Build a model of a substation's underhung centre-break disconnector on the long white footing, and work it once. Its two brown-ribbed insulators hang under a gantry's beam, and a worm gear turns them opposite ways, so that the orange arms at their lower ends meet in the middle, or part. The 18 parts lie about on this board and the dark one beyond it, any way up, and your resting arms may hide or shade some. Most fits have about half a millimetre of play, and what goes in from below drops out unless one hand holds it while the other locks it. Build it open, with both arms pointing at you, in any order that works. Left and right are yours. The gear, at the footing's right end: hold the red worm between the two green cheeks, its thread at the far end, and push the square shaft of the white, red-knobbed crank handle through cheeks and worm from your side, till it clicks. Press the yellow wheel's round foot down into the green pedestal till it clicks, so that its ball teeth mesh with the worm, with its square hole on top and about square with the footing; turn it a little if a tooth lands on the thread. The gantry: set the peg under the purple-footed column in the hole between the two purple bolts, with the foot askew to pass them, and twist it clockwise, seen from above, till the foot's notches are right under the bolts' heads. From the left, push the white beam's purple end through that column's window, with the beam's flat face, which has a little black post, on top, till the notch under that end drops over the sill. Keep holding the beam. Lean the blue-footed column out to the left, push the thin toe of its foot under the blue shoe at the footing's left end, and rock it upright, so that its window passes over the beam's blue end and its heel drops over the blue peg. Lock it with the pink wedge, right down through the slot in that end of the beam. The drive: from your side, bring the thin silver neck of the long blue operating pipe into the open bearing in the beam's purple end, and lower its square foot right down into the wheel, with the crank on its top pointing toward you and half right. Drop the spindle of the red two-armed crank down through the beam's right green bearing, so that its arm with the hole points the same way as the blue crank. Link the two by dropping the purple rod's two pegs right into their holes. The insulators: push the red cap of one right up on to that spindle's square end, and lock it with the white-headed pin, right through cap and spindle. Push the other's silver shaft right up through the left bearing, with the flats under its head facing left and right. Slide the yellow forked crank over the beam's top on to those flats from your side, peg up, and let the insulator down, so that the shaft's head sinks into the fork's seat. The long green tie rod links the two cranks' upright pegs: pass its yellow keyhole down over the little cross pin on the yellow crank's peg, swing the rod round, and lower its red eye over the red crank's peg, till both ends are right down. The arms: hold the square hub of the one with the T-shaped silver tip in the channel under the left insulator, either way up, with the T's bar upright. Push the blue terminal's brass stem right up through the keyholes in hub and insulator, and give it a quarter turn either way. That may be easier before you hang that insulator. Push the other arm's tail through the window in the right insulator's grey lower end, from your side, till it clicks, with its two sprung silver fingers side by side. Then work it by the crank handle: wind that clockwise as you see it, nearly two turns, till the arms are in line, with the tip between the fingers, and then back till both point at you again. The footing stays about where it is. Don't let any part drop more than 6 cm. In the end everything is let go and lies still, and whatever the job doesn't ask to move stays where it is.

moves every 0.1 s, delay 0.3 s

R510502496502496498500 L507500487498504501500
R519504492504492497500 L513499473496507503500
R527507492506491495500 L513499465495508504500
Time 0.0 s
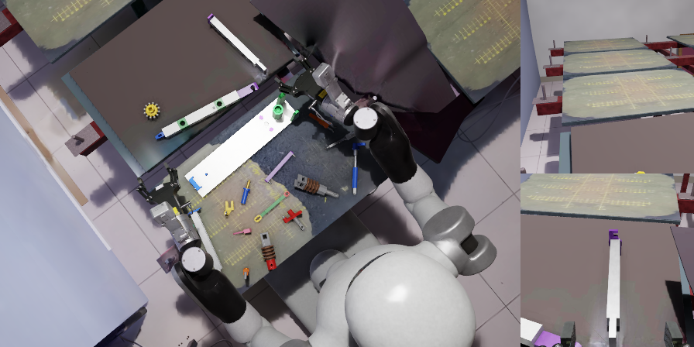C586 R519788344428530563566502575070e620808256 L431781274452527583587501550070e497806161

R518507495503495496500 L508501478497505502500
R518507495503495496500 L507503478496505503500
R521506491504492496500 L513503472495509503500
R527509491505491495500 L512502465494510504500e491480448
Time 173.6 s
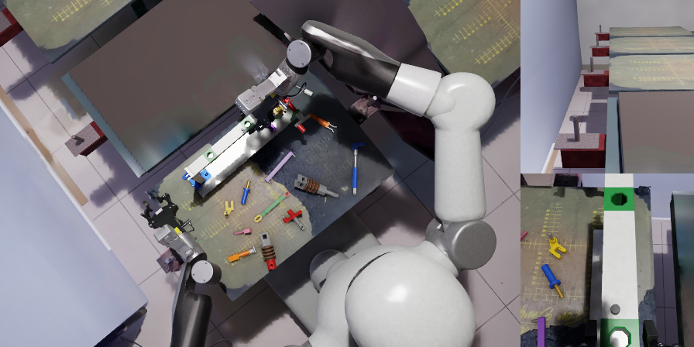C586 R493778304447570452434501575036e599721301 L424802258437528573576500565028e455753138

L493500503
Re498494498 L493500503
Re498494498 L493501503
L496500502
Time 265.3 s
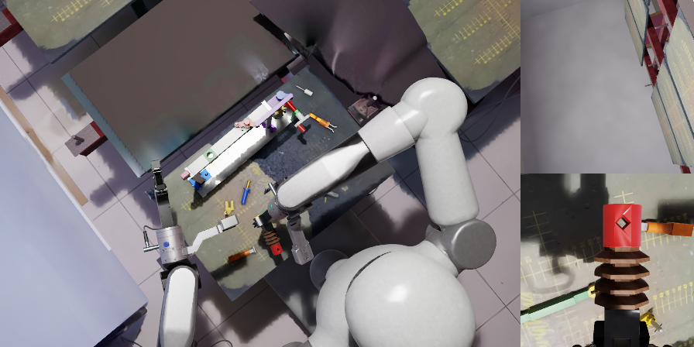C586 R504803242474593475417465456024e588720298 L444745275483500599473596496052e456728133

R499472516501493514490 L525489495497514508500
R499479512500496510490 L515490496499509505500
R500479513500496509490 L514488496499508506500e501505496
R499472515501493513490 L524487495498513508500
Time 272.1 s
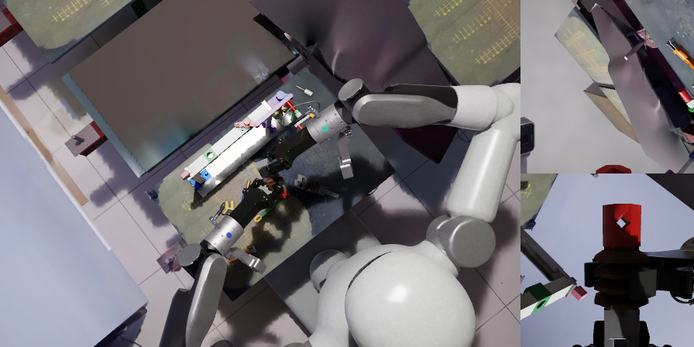C586 R503750273425546452501428430024e630731301 L510758268563529572436572527038e453726144

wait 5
R500500500500500500514
R500500500500500500510
R500500500500500500508
hold
hold
hold
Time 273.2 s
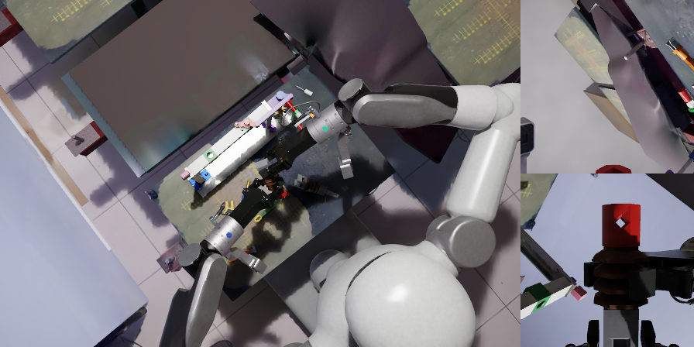C586 R503750273425546452501428430033e631731301 L510758268563529572436572527038e453726144

R509494505
R518489511
R523495518503501498500
R525505521505502496500
R521517520506503493500
R517526518506504491500
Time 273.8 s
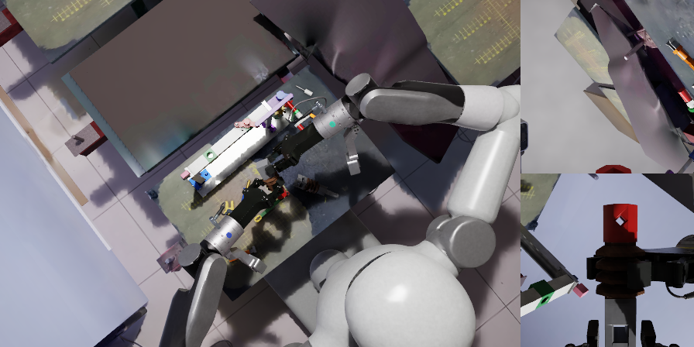C586 R509748277426547452500429430033e634732300 L510758268563529572436572527038e453726144

R516529514506503491500
R511519509504502494500
R511519509505502494500
R514525512506502492500
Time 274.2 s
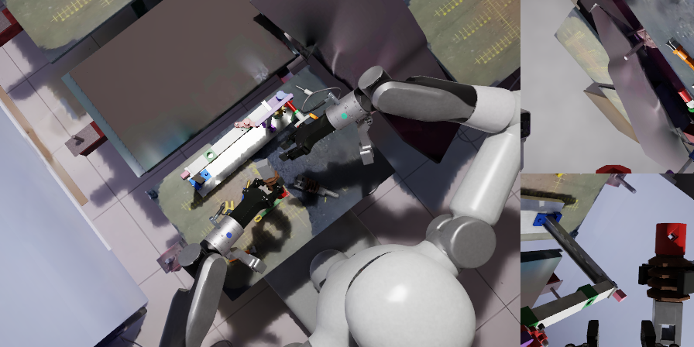C586 R517758285430559461488436424033e639732298 L510758268563529572436572527038e453726144

R516529515507503491500
R511519510505502494500
R511519509504501494500
R514525513506502492500
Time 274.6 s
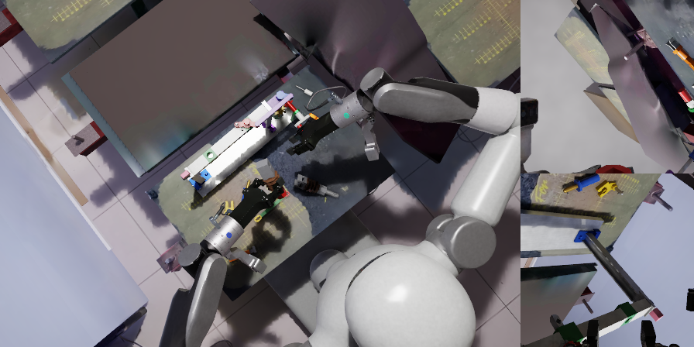C586 R522768290435570469479444420033e641732298 L510758268563529572436572527038e453726144

R516530514507503491500
R511520508504502494500
R511520509504502494500
R515526513506503492500
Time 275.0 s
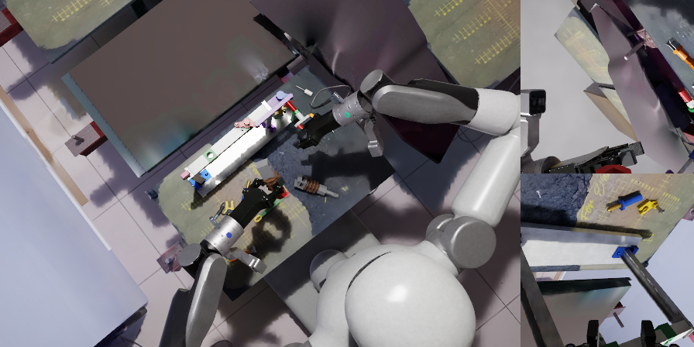C586 R528777295442578477471454416033e642733297 L510758268563529572436572527038e453726144

R517531514506503490500e501496499
R511520508504501494500e499494500
R510518510505501494500
R513524513506503492500
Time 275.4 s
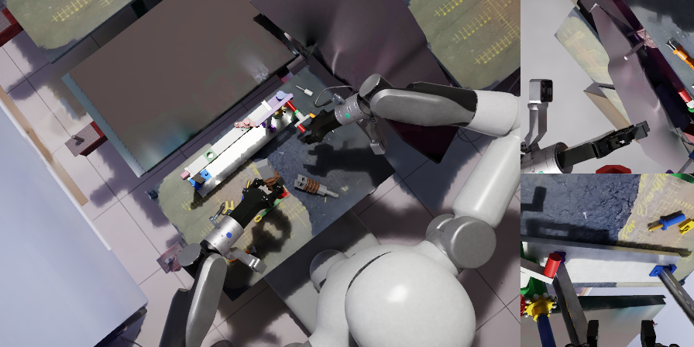C586 R533787300450585484463463415033e643733297 L510758268563529572436572527038e453726144

R516529514506503491500
R510520508504501494500
R510521508504501493500
R514526512506502492500
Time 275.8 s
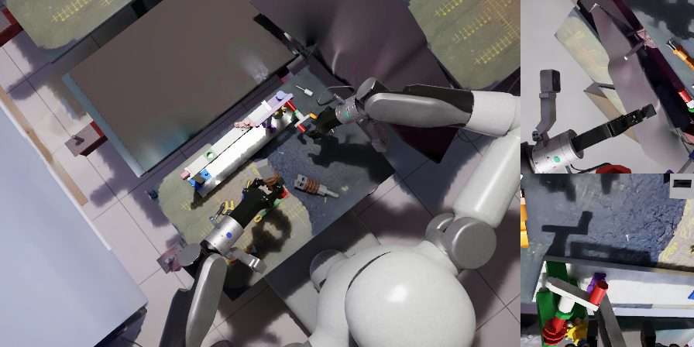C586 R539796306459591493457474414033e642732297 L510758268563529572436572527038e453726144

R516529513506503491500
R511521507504502493500
R508517506503501495500
R508517507503501495500
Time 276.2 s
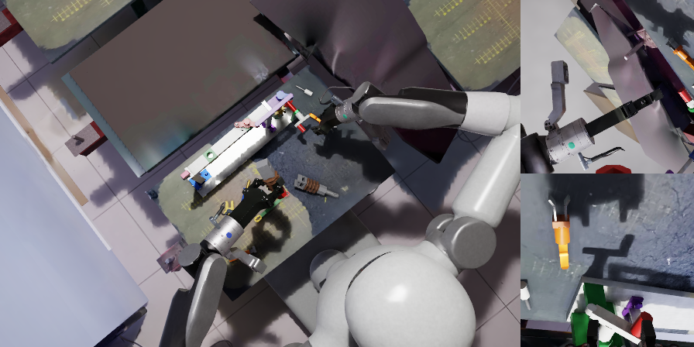C586 R544805311469595502451486414033e641732298 L510758268563529572436572527038e453726144

R509516507503501495500e494495502
R507513505502501496500e495494502
R504508505503501497500
R503506504502501498500
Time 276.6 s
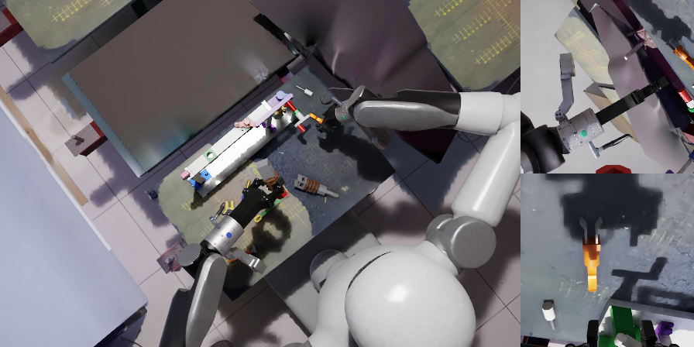C586 R547813314476597506449493414033e639732298 L510758268563529572436572527038e453726144

R503506503501500498500
R504507503502500498500
R504507502502500497500
R503507501
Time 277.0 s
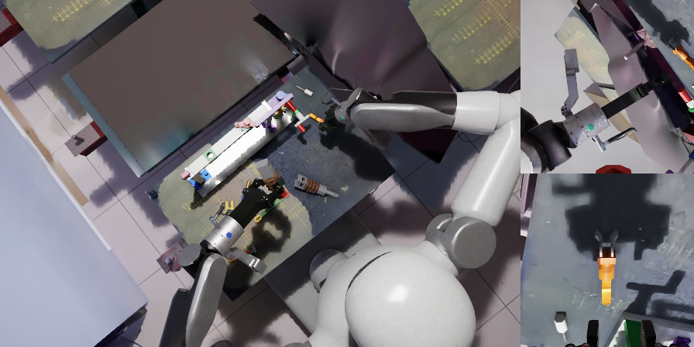C586 R549815316479597509448496415033e638731299 L510758268563529572436572527038e453726144

R501505501
R501503501e497495500
Re497494500
R500498501
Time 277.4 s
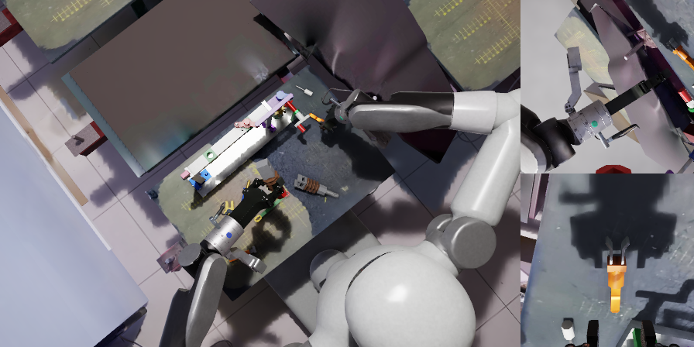C586 R550817317481598511448499415033e637731299 L510758268563529572436572527038e453726144

hold
hold
hold
hold
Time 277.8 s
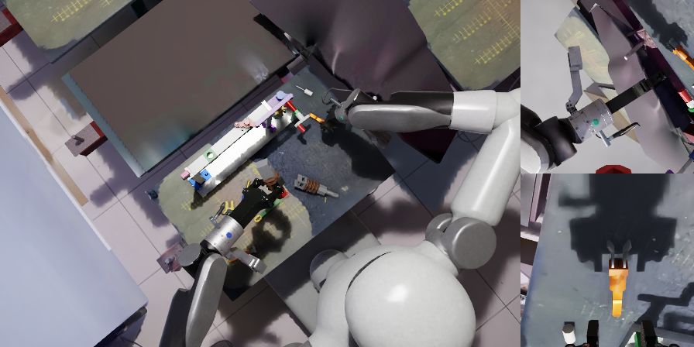C586 R550818317481598511447499415033e635730300 L510758268563529572436572527038e453726144

R500510500497501494500
R500521499494501489500
R500525499493499488500
R501524499494499490500
R500519499495500492500
R500516498497500495500e481498503
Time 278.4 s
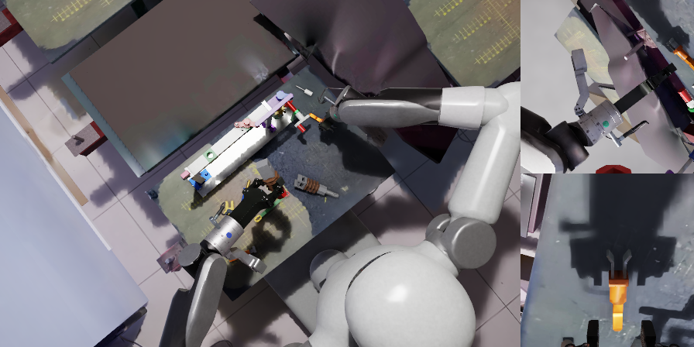C586 R550823317492600504447499415033e628729302 L510758268563529572436572527038e453726144

R500513499e489498501
R501510500
R500505501
R500506499
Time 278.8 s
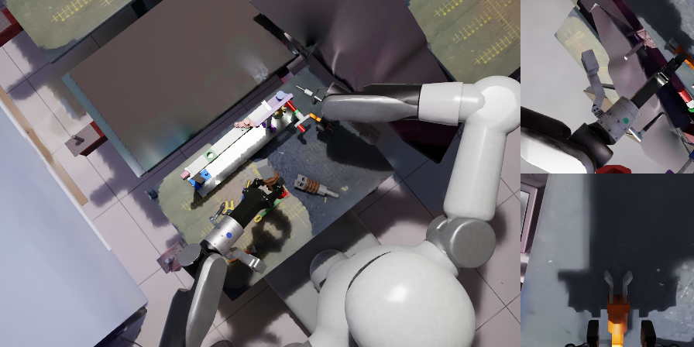C586 R551830316500600499447499415033e620730303 L510758268563529572436572527038e453726144

R500507499
R500509499
R500507500
R500505499499500500495
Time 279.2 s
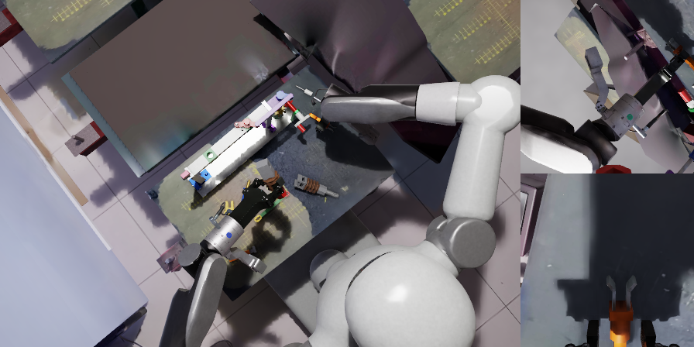C586 R550832316500600500447500415033e619730304 L510758268563529572436572527038e453726144

R500503499500500500495
R500502499500500500469
R500502499500500500471
R500501499500500500484
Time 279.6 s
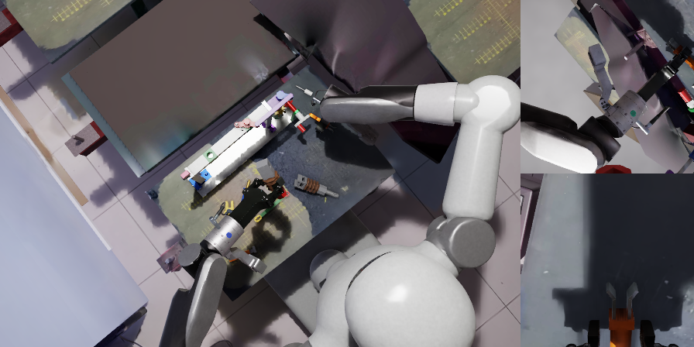C586 R551834317500600500447500415029e619731304 L510758268563529572436572527038e453726144

R500501499500500500486e497496500
R500501499499500500486
R500501499500500500486
hold
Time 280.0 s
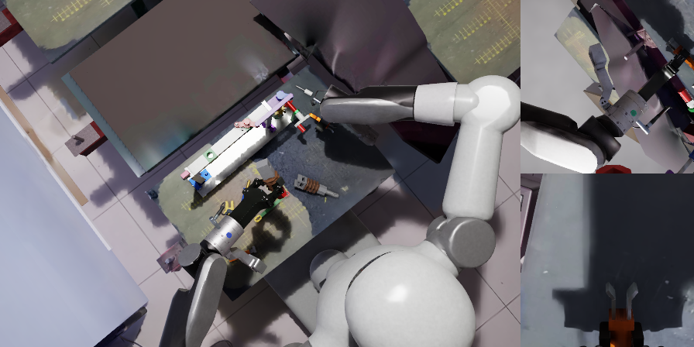C586 R550834317499600500447500415015e618731304 L510758268563529572436572527038e453726144

hold
hold
hold
hold
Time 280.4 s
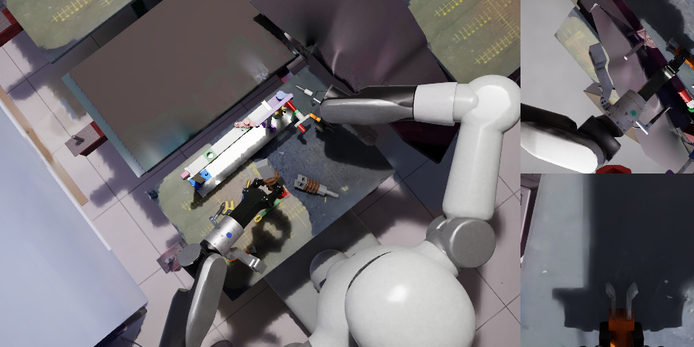C586 R550834317499600500447500415015e618729304 L510758268563529572436572527038e452725146

hold
R501486500 L508499510501501508490
R501472500499501500490 L517499520501502516490
R500462506497505502490 L518497519502503517490
R501461509495509503490 L512498515502502515490
R502463512495511503490 L508499513502502513490
R501463511495511503490 L507498513503502513490
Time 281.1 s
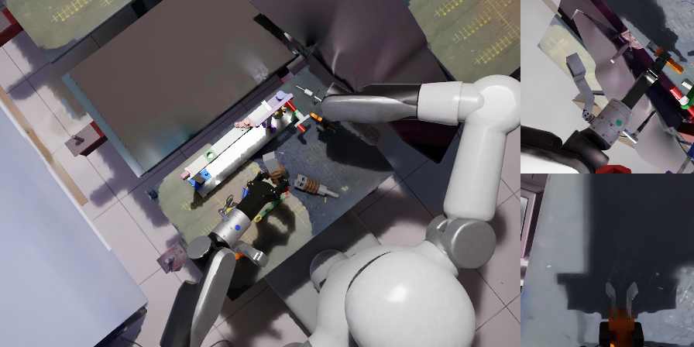C586 R551826315499600496444497417015e620726303 L515758273559539571426560529038e452721152

R502462511495511503490 L504499513503501514490
R501464511496510503490 L503499512502502513490
R497465504495512504490e510492495 L502498513503502514490
R493464497493513504490e509493495 L500498515504501516490
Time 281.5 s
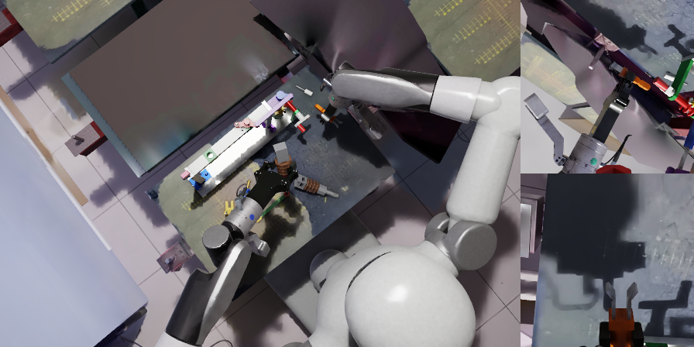C586 R552811318494599487432487428015e624720301 L517758279552547571416544532038e453716160

R493472497495510503490 L501497511503501512490
R492473496496510503490 L500496511504502512490e503495512
R490469491494512503490e507494496 L497496513505501515490e504494513
R492474494496509503490e508500498 L499497510503501511490
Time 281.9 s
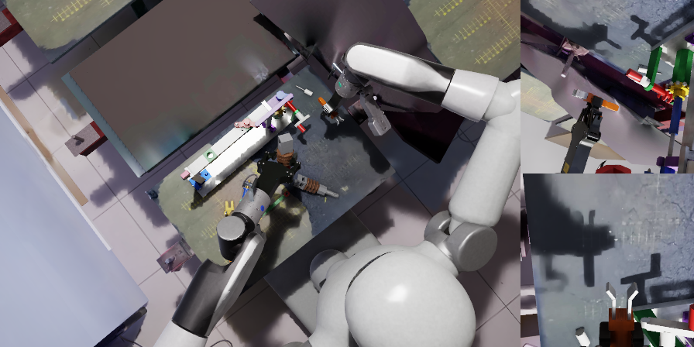C586 R550799318487597480422478442015e627716298 L517758284544554572410526535038e455711166

R491474492495510504490 L498496510503502512490
R490469489493513504490 L495494513505501515490
R492473493495509503490 L497495510505501512490
R492474493495509503490 L496495509505501511490
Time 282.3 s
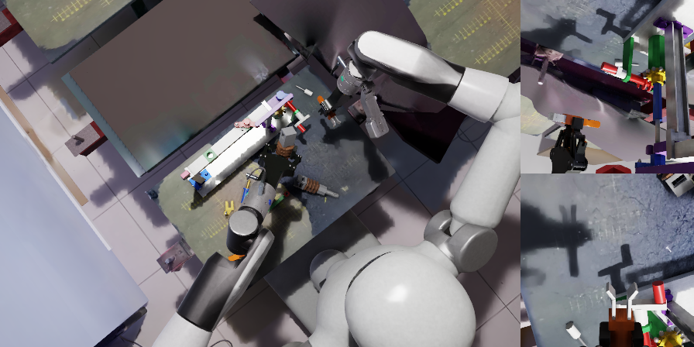C586 R547789314480594474414470458015e629713297 L516757288535557574408507538038e457708170

R490470490493513503490e509499496 L493493511506501514490
R492474493495510503490e508500497 L495493509505501511490
R491474492495509504490 L495493509505501511490
R490469489494512504490 L492492510506501514490
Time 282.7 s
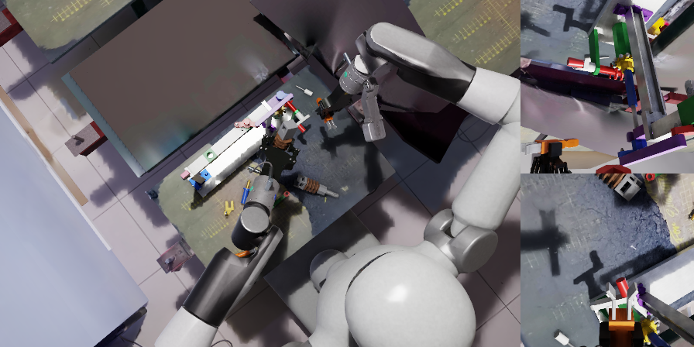C586 R543777310472591469410464477015e632711295 L514755293525556579409487539038e459705173

R492474491495509503490 L494492508505501511490
R492473491495509503490 L494492507506501511490
R490469490493512504490 L493490509508501514490
R492473492495509504490 L496492506506501511490
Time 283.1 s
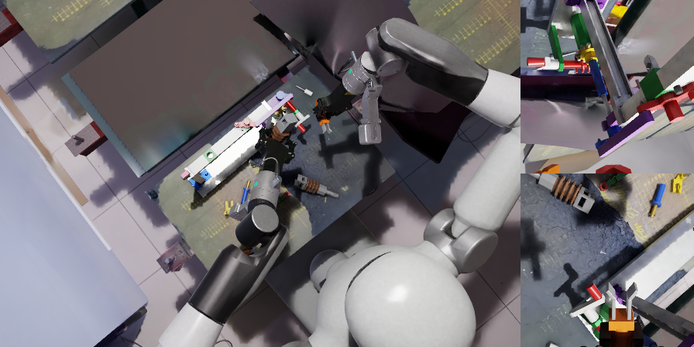C586 R540767306463587466409459493015e635710293 L512752296518554582413470539038e461702175

R492473491495510503490 L496491505506502510490
R490469488494512503490 L494489506508502513490
R492473491496509504490e508505499 L496491504506501510490
R492473491495509504490e508507500 L497491502506502510490e499501499
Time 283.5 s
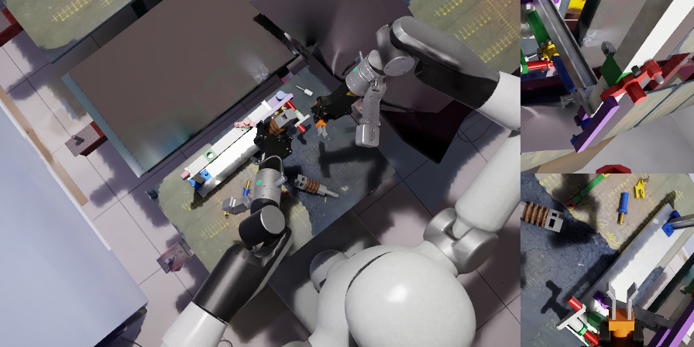C586 R537757302455582465411456512015e638709291 L509748299511548587420452536038e463699176

R490470489492512504490 L495488503509502513490e499501498
R492475491495509503490 L496492502507501509490
R492473491496509504490 L495494498507502509490
R490468488493512504490 L492491497509503512490
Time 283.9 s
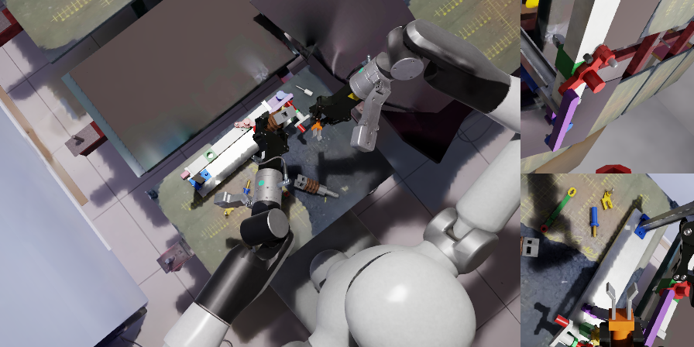C586 R533745298445577466417455532015e641709290 L507743301505539592431435532038e463699175

R492472490495510503490 L492494496507502509490
R492472491495510504490e504503500 L496497498503500504490
R490468488494512504490e504505501
R493475490495509504490
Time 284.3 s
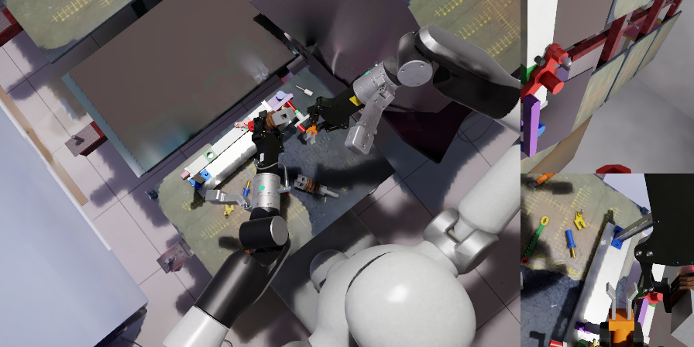C586 R529735294438572469424455547015e643708289 L505740300504530595442423527038e463699174

R492475490495509503490
R491469489493512504490
R492473489496509504490
R484483495495510503490e493503506
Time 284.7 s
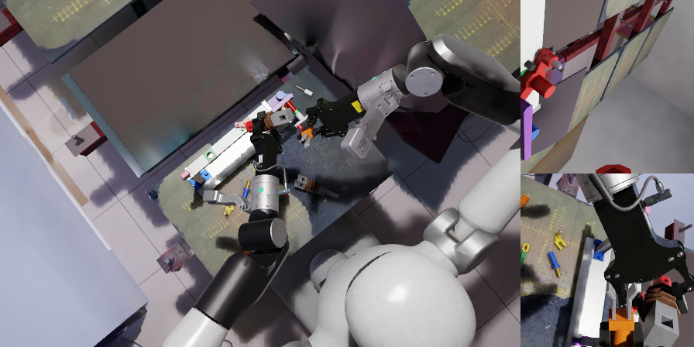C586 R526725290430566473436458564015e644709288 L505740300503529596442422526038e463699173

R474487498493513503490e487503509
R481495497494507502490
R485503500497504501490
R483505504497505502490
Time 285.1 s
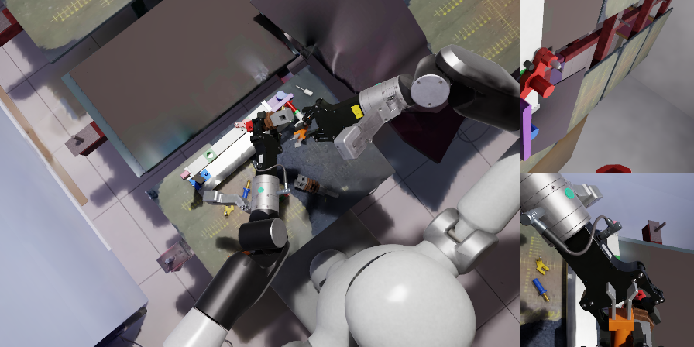C586 R519716288422560481451461578015e642708289 L505740300503529596443422526038e463698173

R484507503497504501490
R487506502498503501490
R489504502
R492503501499502500490
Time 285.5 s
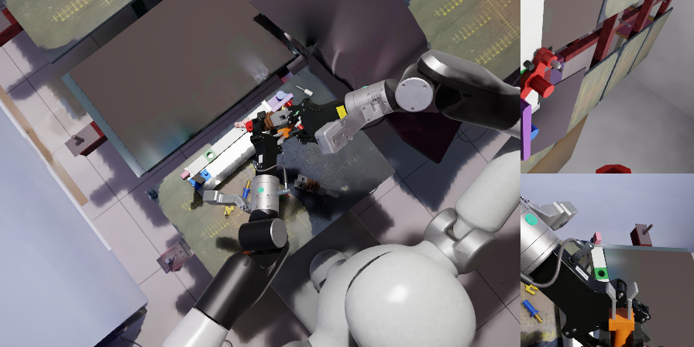C586 R513717289420558483457464583015e639708290 L505740300503529596443422526038e463698173

R492502501
R493502501499501501490e495504504
R492501501498502501490e495505505
R493502502
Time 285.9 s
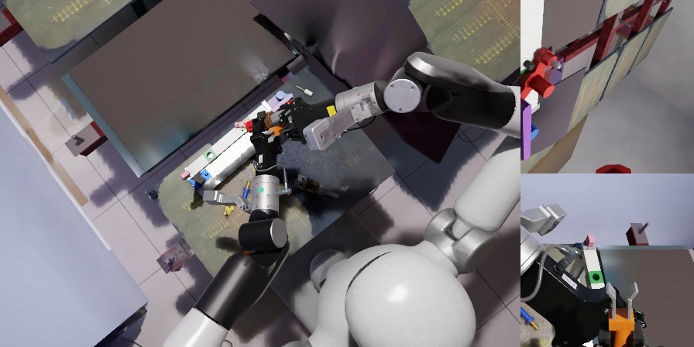C586 R509719290419557485460465585015e637708291 L505740300503529596443422526038e463698173

R495501501
R497500500
R499498500
hold
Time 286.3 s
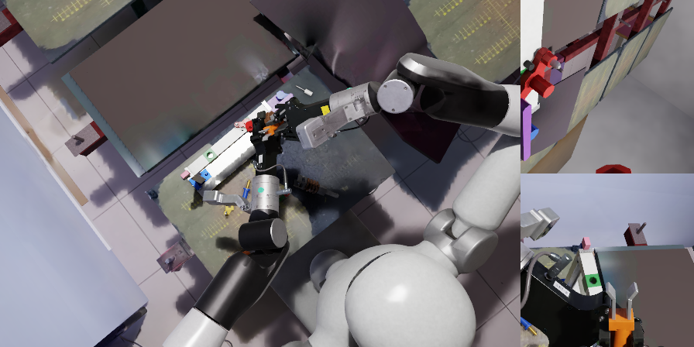C586 R507720291419557486461466586015e635709292 L505740300503529596443422526038e463698173

hold
R499498500
hold
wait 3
R503501502501500500490
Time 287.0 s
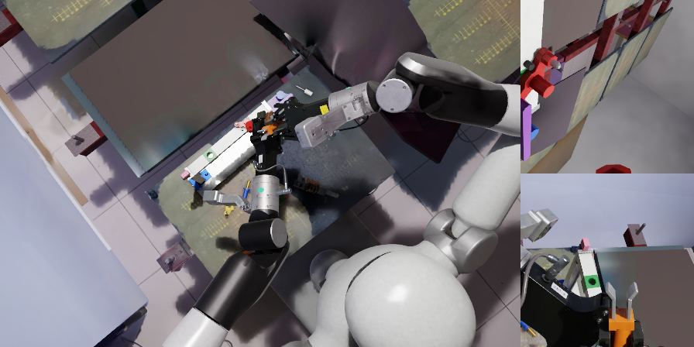C586 R507720291419556486462466586015e635709293 L505740300503529596443422526038e463698173

R505502503502499499490
R505502503
R503501503
R503501503
R503502503
R502503503
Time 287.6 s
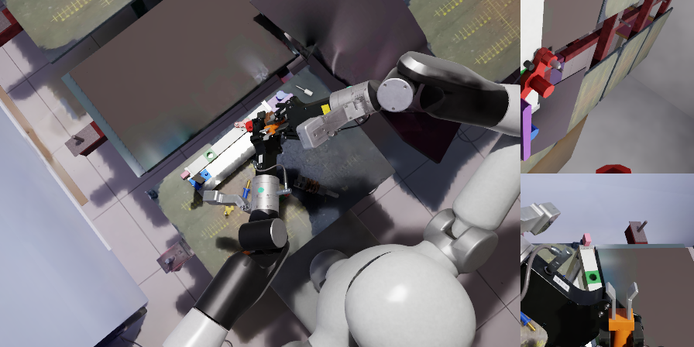C586 R508721292419557486460465585015e635709292 L505740300503529596443422526038e463698173

R502504503
R503505503
R502505503
R502504503
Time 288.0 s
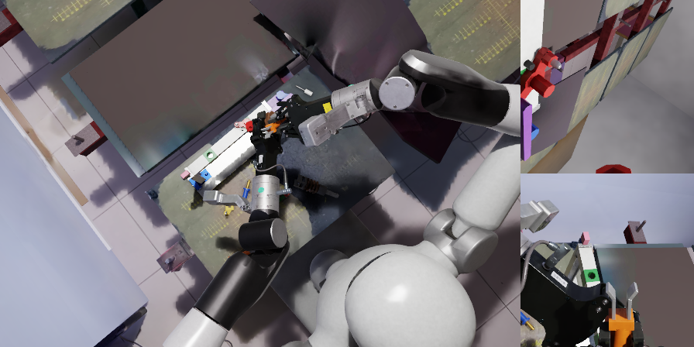C586 R509721292419557486460465585015e636709292 L505740300503529596443422526038e463698173

R501504503
R501503503
R501503503
R501504503
R501504503
R501503503
R501503503
R501504503
R501503503
R501503503
R501504503
R500501501
R499498499
R497495497
R497492496500500501490 L501502499
R498494497 L502502499
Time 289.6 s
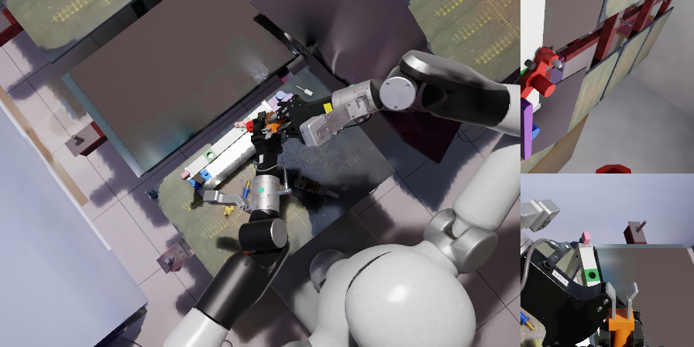C586 R509721292419557486460465585016e636710292 L505740300503529596442422525038e463698173

R500497499 L503502499
L503503499
L503503499
L503502499
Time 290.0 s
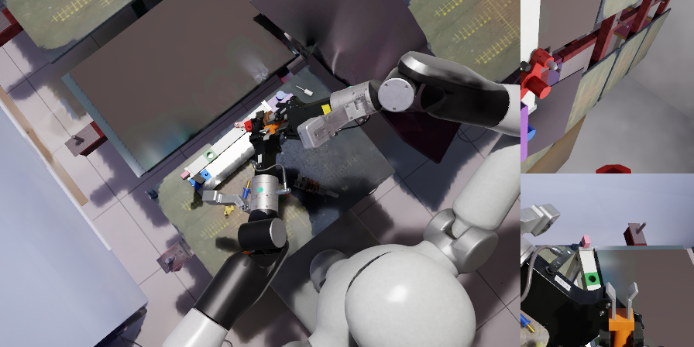C586 R508720291419557486460465585016e635709292 L504740300503529596442422525038e463698173

L503502499
L503502499
L503502499
L503502499
L503502499
L502502500
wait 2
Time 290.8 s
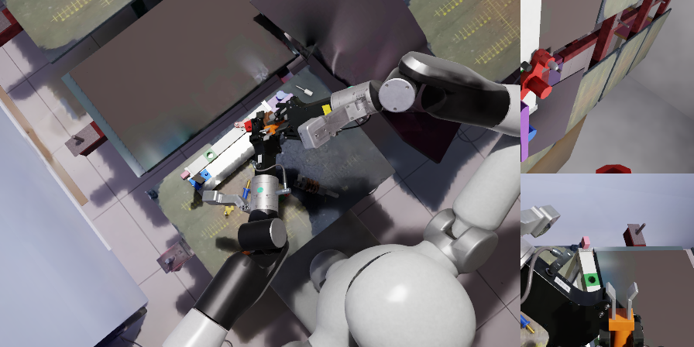C586 R508719291419557486460465585015e635708292 L505740300503529596442422525038e463698173

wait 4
R500500501501500498490
R501500502501501497490
R501501503
R502502503
R501503503
R499502502
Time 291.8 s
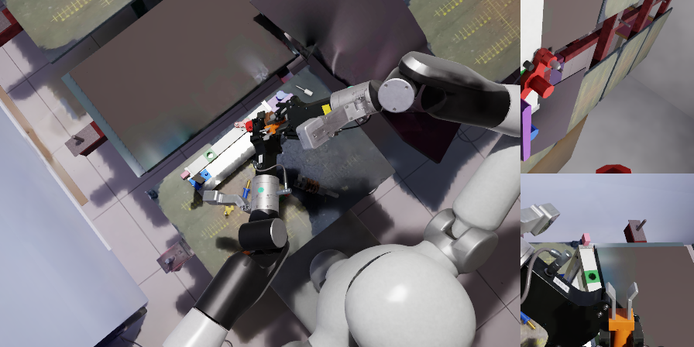C586 R508719292420559487460465585015e635708292 L505740300503529596443422526038e463698173

R499503501
R500503500
R501503500
R502502501
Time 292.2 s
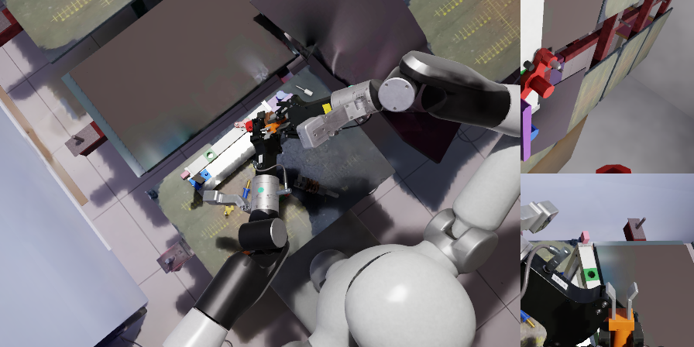C586 R508719292420559487461465585015e635708292 L505740300503529596443422526038e463698173

R502503502
R502504503
R501505503
R501505503
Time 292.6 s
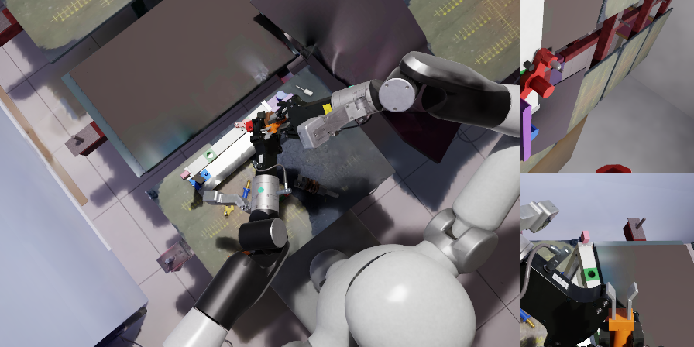C586 R509720292420559487460465585015e635708292 L505740300503529596443422526038e463698173

R501504502
R500504502
R500504502
R500503502
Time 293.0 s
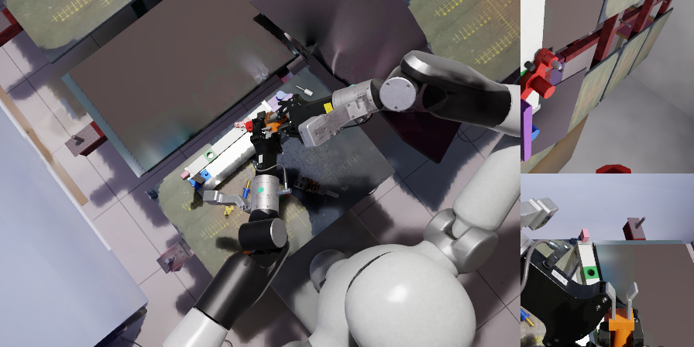C586 R509720293420558487460465585015e636708292 L505740300503529596443422526038e463698173

R500503502
R500504501
R500504501
R500503502
R500503502
R500503501
R500503501
R500503502
R500503502
R499501500
R498498499
R497496497
R497494496
R498496498
R499498500
hold
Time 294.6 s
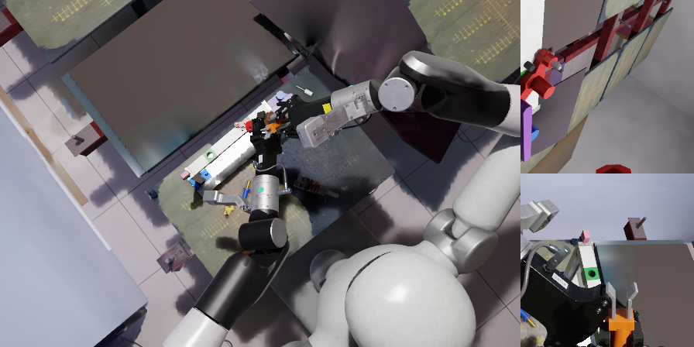C586 R508719292420559487460465585015e635708292 L505740300503529596443422526038e463698173

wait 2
R501501501
R501502501
R502502502
R503503503
R501503503
R499503502
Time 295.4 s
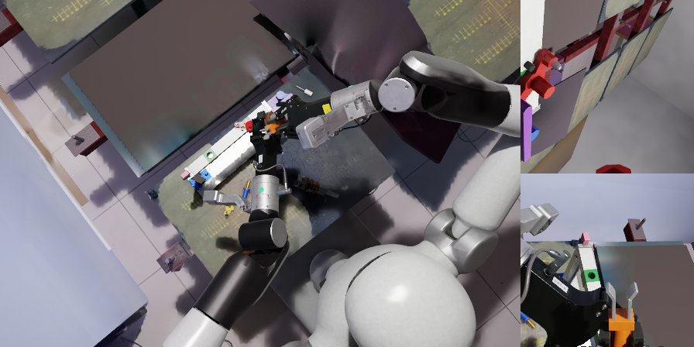C586 R508719292420559487460465585015e635707292 L505740300503529596443422526038e463698173

R499503501
R500504500
R501503500
R502503500
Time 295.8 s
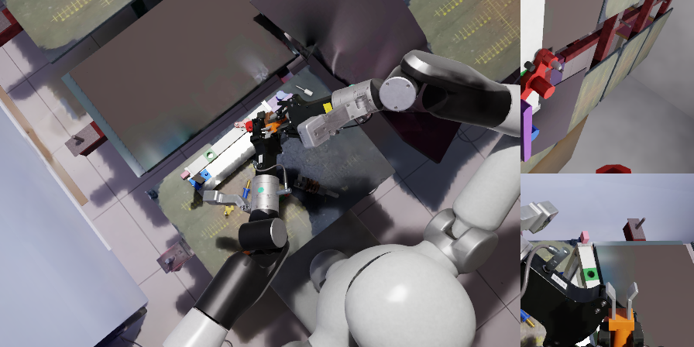C586 R509719292420559487460465585015e635708292 L505740300503529596443422526038e463698173

R502504501
R501505502
R500505503
R500506503
